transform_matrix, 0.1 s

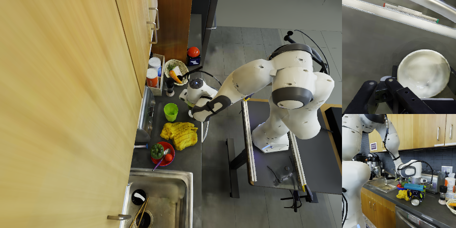R 427 -130 148, -6 -3 -100, -24 97 -1, 67. Camera 532 422 1226, 3 -45 -89, -100 -6 -1
matrix: -0.968 -0.244 -0.063 0.427 -0.243 0.970 -0.026 -0.130 0.067 -0.009 -0.998 0.148; gripper: 0.067

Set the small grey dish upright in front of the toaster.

matrix: -0.968 -0.243 -0.059 0.427 -0.243 0.970 -0.021 -0.128 0.063 -0.006 -0.998 0.150; gripper: 0.048
